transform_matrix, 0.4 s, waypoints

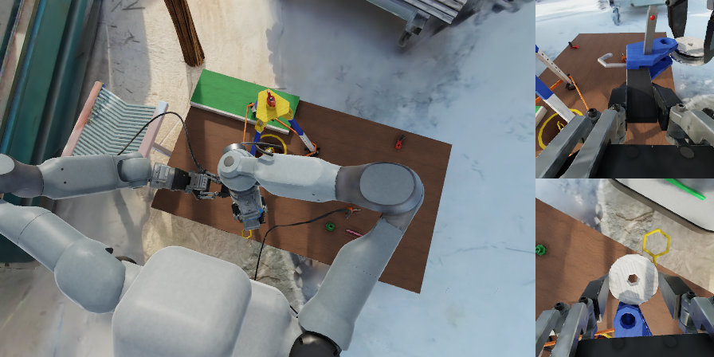R 248 6 386, -23 -15 -96, -53 85 0, 51. L 314 88 384, 17 -91 -38, -99 -15 -7, 24. Camera 115 -83 1541, 23 7 -97, 30 -95 0
right matrix: -0.819 -0.526 -0.230 0.248 -0.505 0.850 -0.147 0.006 0.273 -0.005 -0.962 0.386; gripper: 0.051
left matrix: -0.006 -0.986 0.168 0.314 -0.388 -0.153 -0.909 0.088 0.922 -0.070 -0.381 0.384; gripper: 0.024

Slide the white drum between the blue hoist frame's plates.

right matrix: -0.819 -0.526 -0.231 0.256 -0.504 0.851 -0.148 0.009 0.274 -0.005 -0.962 0.387; gripper: 0.010
left matrix: -0.006 -0.985 0.171 0.314 -0.388 -0.155 -0.908 0.087 0.922 -0.071 -0.382 0.384; gripper: 0.000
